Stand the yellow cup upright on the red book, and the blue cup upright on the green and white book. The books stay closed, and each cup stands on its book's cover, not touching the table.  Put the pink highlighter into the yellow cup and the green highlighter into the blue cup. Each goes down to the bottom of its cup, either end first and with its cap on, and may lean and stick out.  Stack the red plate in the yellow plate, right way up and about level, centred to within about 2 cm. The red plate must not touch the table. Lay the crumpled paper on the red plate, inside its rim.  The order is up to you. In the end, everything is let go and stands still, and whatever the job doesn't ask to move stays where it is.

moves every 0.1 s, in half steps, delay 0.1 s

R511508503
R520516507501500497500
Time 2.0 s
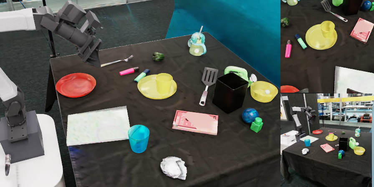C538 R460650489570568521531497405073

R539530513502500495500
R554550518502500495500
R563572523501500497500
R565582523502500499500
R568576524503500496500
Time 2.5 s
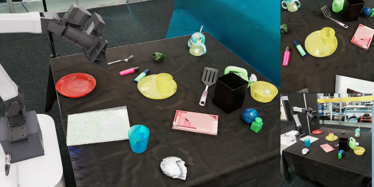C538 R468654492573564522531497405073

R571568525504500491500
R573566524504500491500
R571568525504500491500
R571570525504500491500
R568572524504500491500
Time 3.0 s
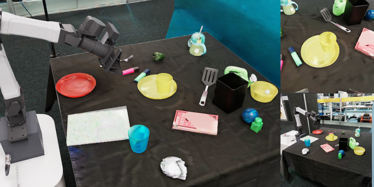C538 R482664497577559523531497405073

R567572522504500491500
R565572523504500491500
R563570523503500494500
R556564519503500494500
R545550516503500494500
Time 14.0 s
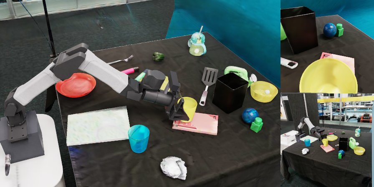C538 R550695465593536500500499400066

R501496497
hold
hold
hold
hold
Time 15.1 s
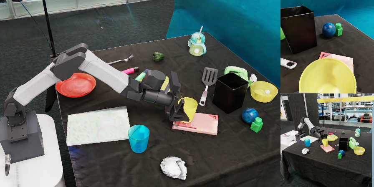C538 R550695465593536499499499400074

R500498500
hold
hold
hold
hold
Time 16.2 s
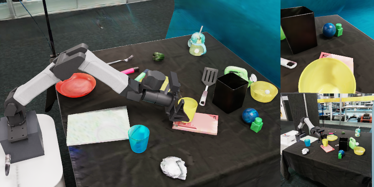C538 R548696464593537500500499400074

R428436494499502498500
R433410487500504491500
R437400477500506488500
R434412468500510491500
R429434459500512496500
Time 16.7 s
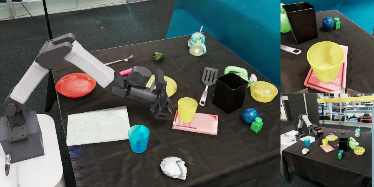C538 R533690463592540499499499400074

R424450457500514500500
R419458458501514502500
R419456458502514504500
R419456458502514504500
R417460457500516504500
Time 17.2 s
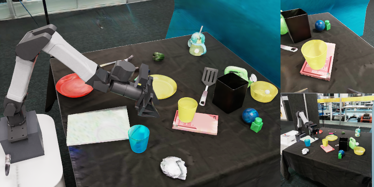C538 R519682455591540494493499400074

R412470457500516509500
R408484457501516511500
R405494456502516512500
R402506456502516512500
R403512457501514513500
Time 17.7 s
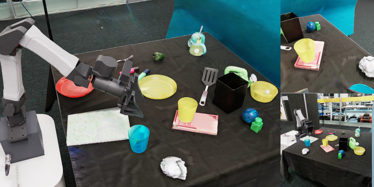C538 R503674446590541487486500401074

R405524461502514512500
R409528463502514512500
R434526475501510511500
R444528481500508509500
R453530485501506506500
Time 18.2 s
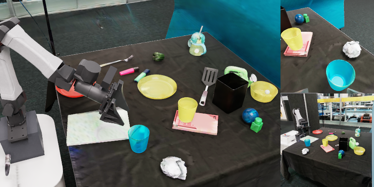C538 R488677438587545480478499403074

R450532484501506506500
R459520484500506504500
R471510489
R480502493
R481504495
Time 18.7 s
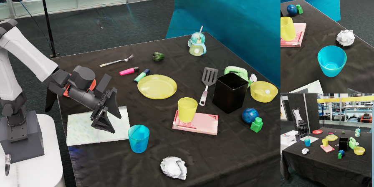C538 R480684435584550477473499404074

R482506496499502498500
R482506496
R484504495
R485502494
R489498497
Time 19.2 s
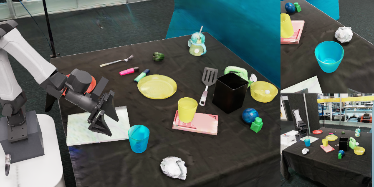C538 R478686434583550476472500404074

R491496500
R494494501
R494494501
R494494501
R491494500
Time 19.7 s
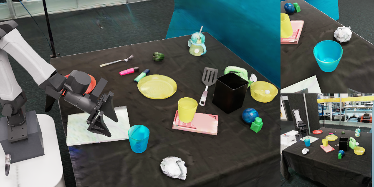C538 R478687434583549476472500404074

R494496501
R496498500
hold
hold
hold
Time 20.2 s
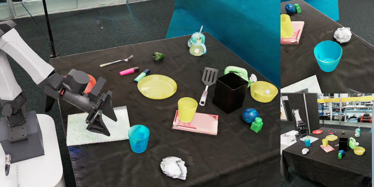C538 R477686434584549476473499404074

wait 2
R516510496498500496500
R532520492498500492500
R551534485496500489500
R562546484495500487500
R568540483496500484500
R573522480494500481500
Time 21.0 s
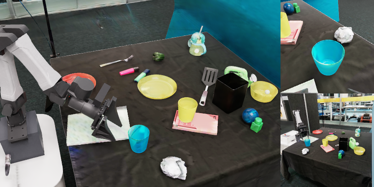C538 R483695432585546475473499404074

R578500480495500478500
R578488480495500478500
R560482485495502482500
R550490486496502489500
R542500488499502494500
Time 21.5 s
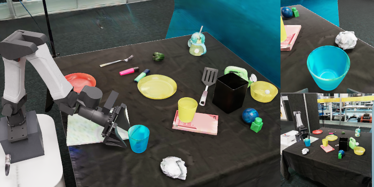C538 R492696430589539475473499404074

R542510488
R533512493
R527512494
R527512494
R530512493
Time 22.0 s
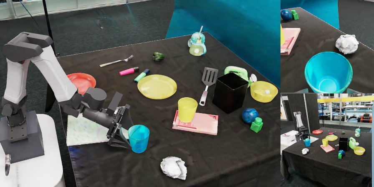C538 R496697429589537474473499404074

R532512492
R530512493
R524510494
R519510497
R514510497
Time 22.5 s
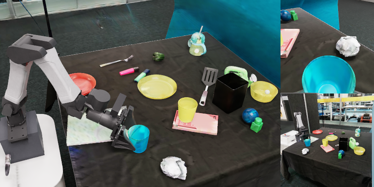C538 R499697428589537474473499404074

R514510497
R514510497
R514508497
R511506499
R506504499
hold
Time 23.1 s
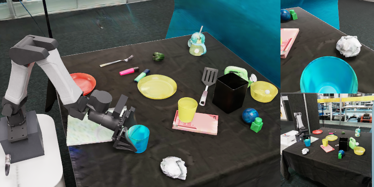C538 R501699428589537474473499404074

hold
hold
hold
hold
R500498500499500498468
R500498500500500500468
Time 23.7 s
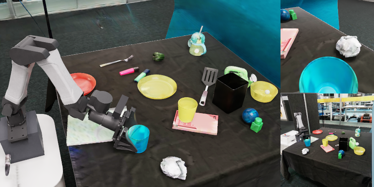C538 R501699427589537474472499404070

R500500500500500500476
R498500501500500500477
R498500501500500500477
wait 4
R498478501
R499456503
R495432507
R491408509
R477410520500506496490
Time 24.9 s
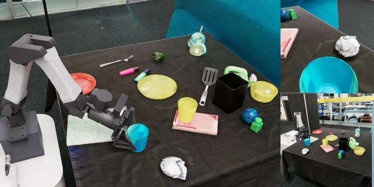C538 R500696427588538474472499404065

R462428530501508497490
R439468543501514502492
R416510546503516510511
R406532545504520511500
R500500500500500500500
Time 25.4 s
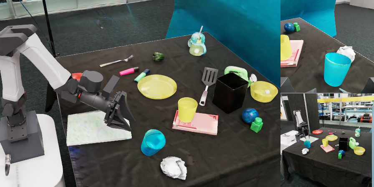C538 R491685435588535468466499406041

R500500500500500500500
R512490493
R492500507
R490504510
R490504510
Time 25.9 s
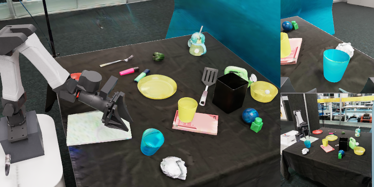C538 R492684434588534467465500406041

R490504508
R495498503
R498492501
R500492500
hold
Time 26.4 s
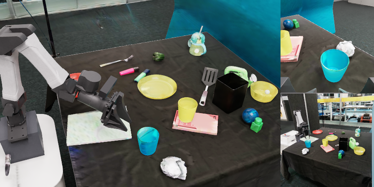C538 R491684435588534468466499406041

hold
R498506501
R498506501
R507518492500502504532
R517532481500502504532
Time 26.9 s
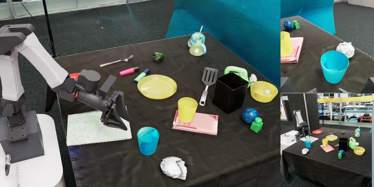C538 R491684435588534468466499406047

R527544474501504506521
R538552470501504506500
R545540466
R552526467
R556516469499502494500
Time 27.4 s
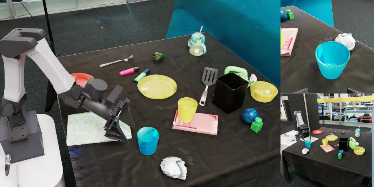C538 R494694432585541466464497407074

R558512473498502492500
R544504480498502492500
R540504482499500494500
R538506481
R541508480
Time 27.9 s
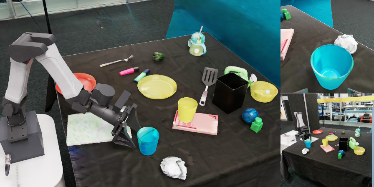C538 R501697429585540466464497407074

R532508483
R525510486
R525510486
R529512486
R531512485
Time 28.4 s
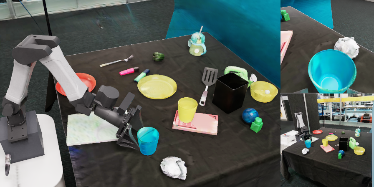C538 R504698427586539466464497407074

R528514485
R522512486
R517510489
R513510491
R513508491
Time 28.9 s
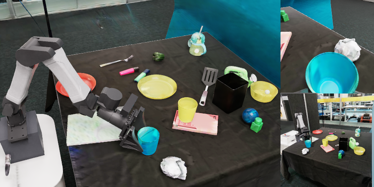C538 R507698427586539466464497407074

R513508491
R513508491
R510508492
R504502495
R504496498
R504494500
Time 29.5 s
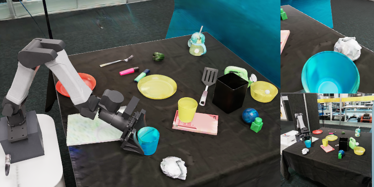C538 R508700425585539466464497407074

R504494500
R502496499
hold
hold
hold
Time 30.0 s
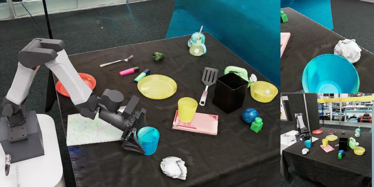C538 R509699425586538466464498407074

R498502501500500500467
R498502501500500500467
R498502501500500500479
R498502501500502500480
R498502501500502500480
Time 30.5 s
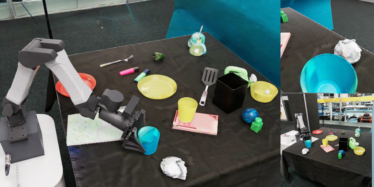C538 R509699425586538466464498407062

R498502501500500500480
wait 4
R498504501
R498504501
R498504501
hold
hold
hold
R498480501
R498458501502502499490
R494432506
R490408510501504497490
R471404518502508495490
R455418527501510493490
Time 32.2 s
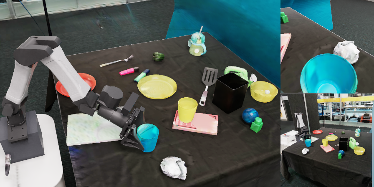C538 R507694426586538465463498407062

R433456539504512498490
R422488541504512503490
R417498536504514503490
R418492534502516499490
R424478533502516495490
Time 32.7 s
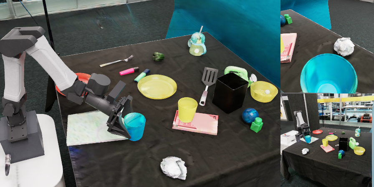C538 R494690434584540462460497408062

R429468532501516490490
R432466531500518488490
R431470529500518488490
R430476530500518488490
R430478527501518490490
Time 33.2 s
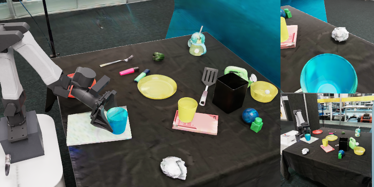C538 R478691442581540457455496411062

R451476515501516490490
R460484511502516492490
R463496507502514495490
R461506508501512497490
R471508505501510497490
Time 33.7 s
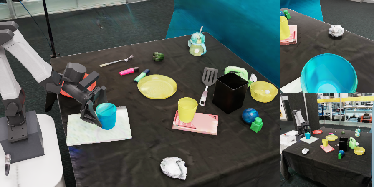C538 R468691447580538453450497413062

R484504500502510495490
R492500498502508492490
R497496499502506492490
R497502499502506492490
R500504500501504493490
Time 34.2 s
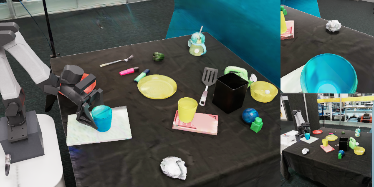C538 R465694448578539451448497415062

R501508502502504495490
R503508501502504495490
R504500500502504492490
R503496501502502492490
R500496500
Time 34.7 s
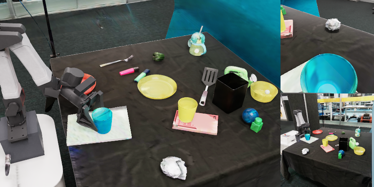C538 R465697448578538450447497415062

hold
hold
hold
hold
hold
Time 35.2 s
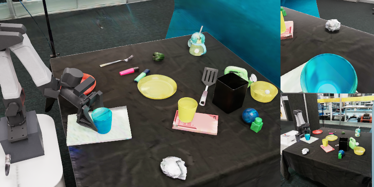C538 R465697448579537450447498415062

hold
hold
R500498500500502500514
R500498500500500500512
R500498500500500500511
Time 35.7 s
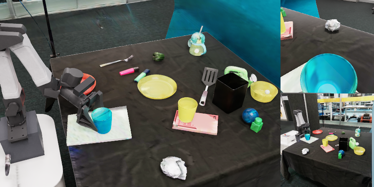C538 R465696448578537450447499416076

hold
hold
hold
hold
hold
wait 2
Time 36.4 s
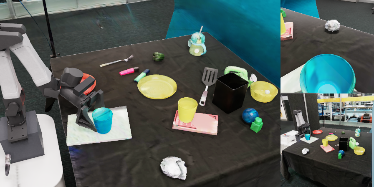C538 R465696448579536450446499416074

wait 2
R482490510
R467480518
R447472529502500504500
R435478527502502508500
R420496524511498519500
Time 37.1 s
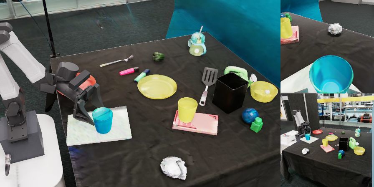C538 R461688453582534453449503414074

R409514518515494528500
R407532513523490538500
R408548519528482546500
R411558524532476551460
R415550529537474550460
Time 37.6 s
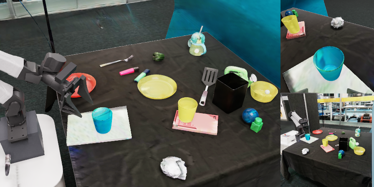C538 R448686457581546463454510412067

R423534538539472545463
R430524548541470541484
R435520556543468540505
R437518560545468539500
R441514567544466538500
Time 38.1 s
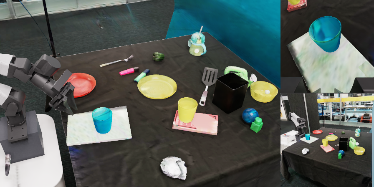C538 R435692462570570485461520410024

R446508568544466535500
R451502573545466532500
R455500571544468530500
R458498573544468530500
R461496574544468530500
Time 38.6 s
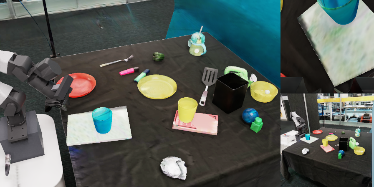C538 R425694473554583515469536412023

R465492574543470529500
R473488572543472524500
R483486553534480516500
R490484549529482511500
R495482544526484511500
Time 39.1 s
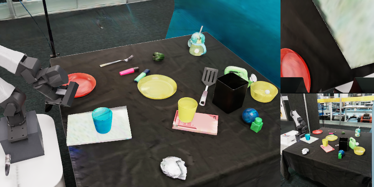C538 R417696485533585541472550418023

R496484543525484509500
R498486538523486508500
R500486534521488505500
R505486529518490504500
R508486527517492502500
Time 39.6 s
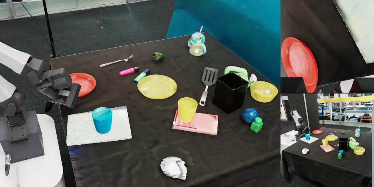C538 R413696491522582553473557422023

R510486526517492502500
R511486528517492502500
R514488522513494499500
R516486516510496497500
R519486510508498493500
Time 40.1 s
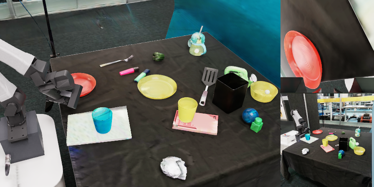C538 R411696495516579559474561425023

R518486508506500494500
R520488507506500494500
R519488505504500495500
R516490505504500495500
R511494503
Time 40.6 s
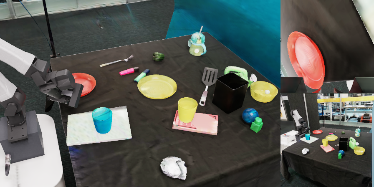C538 R412694496517578560475563426023

R504498503
hold
hold
hold
R500508504
R502516512
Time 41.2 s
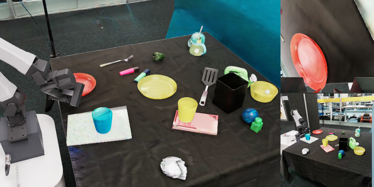C538 R414694496518577561475564427023

R502522517
R501528518500500500500
R500534516
R499538514496502502500
R501536513
